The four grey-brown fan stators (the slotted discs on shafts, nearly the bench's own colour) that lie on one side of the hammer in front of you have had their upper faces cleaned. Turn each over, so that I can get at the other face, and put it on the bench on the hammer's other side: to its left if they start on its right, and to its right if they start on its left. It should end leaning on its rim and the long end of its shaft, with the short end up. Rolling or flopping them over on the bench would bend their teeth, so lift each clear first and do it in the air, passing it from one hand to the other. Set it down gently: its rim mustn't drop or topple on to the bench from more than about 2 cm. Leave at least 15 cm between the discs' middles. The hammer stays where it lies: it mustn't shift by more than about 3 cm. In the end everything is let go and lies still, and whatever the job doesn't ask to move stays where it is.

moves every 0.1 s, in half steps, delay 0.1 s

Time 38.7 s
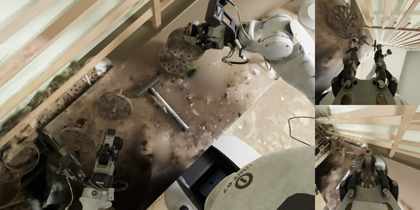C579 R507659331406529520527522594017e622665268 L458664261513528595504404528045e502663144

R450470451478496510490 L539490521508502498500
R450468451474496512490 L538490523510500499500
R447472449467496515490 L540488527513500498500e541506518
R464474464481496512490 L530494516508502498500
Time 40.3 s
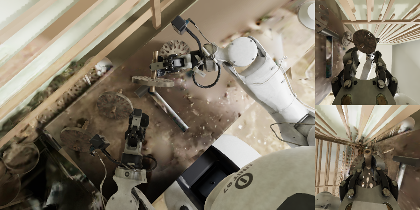C579 R482659305401513490509595530017e598672258 L477658277514501599501400501045e518665152

R489478491479498511490 L510498511
R490480494482498510490 L507500511
R490480494477498511490 L506500513
R489480491477498511490 L507498511
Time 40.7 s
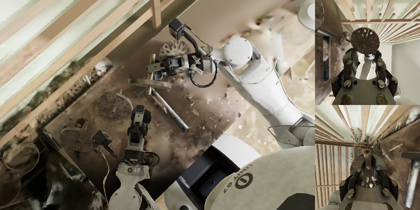C579 R480659303401507487505599513017e595673255 L478658279514500599501400500045e518665153

R493480496488500509490 L503498507
R494480494493500507490 L503500507
R493480493493498507490 L504500509
R491480492491498506490 L505500510
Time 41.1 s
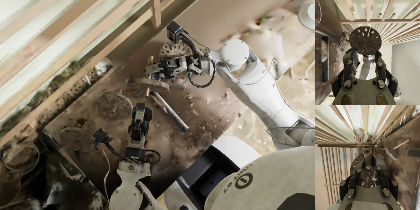C579 R478659302401504486503600505017e593673253 L479658281514500599501400500045e518666154

R491480492491498506490 L504500512
R493476493496500507490 L503500507
R496478495500500507490
R499478497501498505490
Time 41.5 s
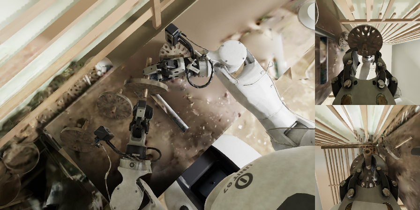C579 R477659302401503486503600501017e592673252 L479658282514500599501400500045e518666155

R499478497501498505490
R498478499501500505490
R498478499501500505490
R499480497
